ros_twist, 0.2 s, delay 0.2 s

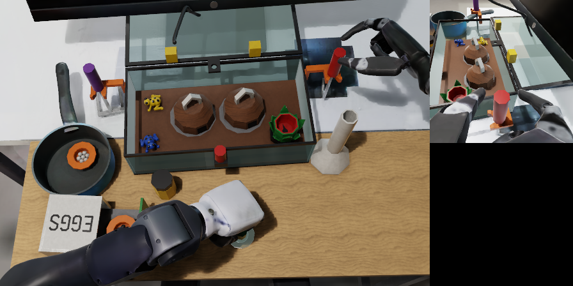R 620 -215 193, 20 87 -45, 98 -19 7, 38, tips 16 90 172, 17 143 187, 0 93 117, -19 97 120, -36 103 117. L 335 -26 51, -15 -10 -98, 57 -82 0, 18, tips -2 98 162, -2 138 174, 10 97 112, 24 100 112, 41 104 109. Camera 148 -4 874, 40 2 -91, -2 -100 -4

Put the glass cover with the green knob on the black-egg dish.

right_twist: {linear: {x: 0.000, y: 0.000, z: 0.000}, angular: {x: 0.00, y: 0.00, z: 0.00}}
right_gripper: {position: 0.045}
right_thumb: {thumb_x: 0.000, thumb_y: 0.000, thumb_z: 0.000}
right_index: {index_x: 0.000, index_y: 0.000, index_z: 0.000}
right_middle: {middle_x: 0.000, middle_y: 0.000, middle_z: 0.000}
right_ring: {ring_x: 0.000, ring_y: 0.000, ring_z: 0.000}
right_little: {little_x: 0.000, little_y: 0.000, little_z: 0.000}
left_twist: {linear: {x: 0.001, y: 0.026, z: 0.058}, angular: {x: 0.01, y: 0.01, z: 0.05}}
left_gripper: {position: 0.000}
left_thumb: {thumb_x: 0.000, thumb_y: 0.000, thumb_z: 0.000}
left_index: {index_x: 0.000, index_y: 0.000, index_z: 0.000}
left_middle: {middle_x: 0.000, middle_y: 0.000, middle_z: 0.000}
left_ring: {ring_x: 0.000, ring_y: 0.000, ring_z: 0.000}
left_little: {little_x: 0.000, little_y: 0.000, little_z: 0.000}
